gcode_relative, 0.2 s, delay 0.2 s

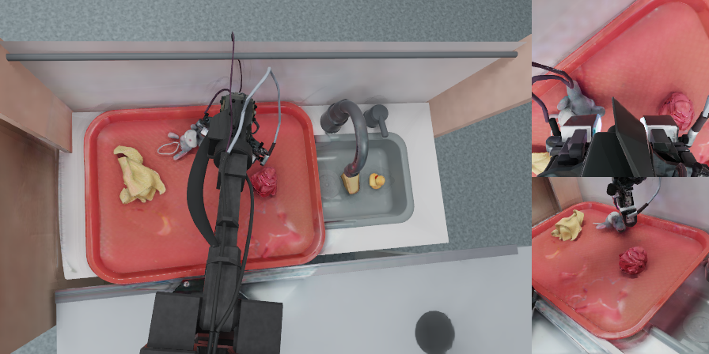R 298 -40 142, -2 -1 -100, -50 -87 2, 40. Camera 153 2 760, 14 -16 -98, -1 -99 16

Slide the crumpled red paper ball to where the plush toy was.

G91 G1 X-2.1 Y-16.1 Z-1.1 A0.9 B2.3 C6.9 S40.3
